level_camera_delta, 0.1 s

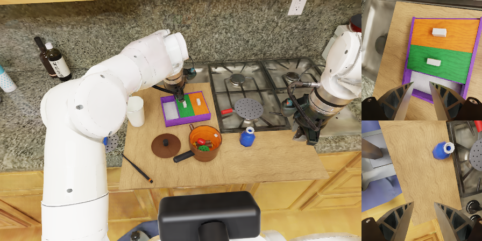R 321 512 378, -1 99 17, 21 -16 96, 32. L -35 592 646, 5 92 38, 35 35 -87, 23. Camera 722, -2 76 65, 100 3 0

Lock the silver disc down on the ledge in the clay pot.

R500500500500500500499 L472474488499486496503
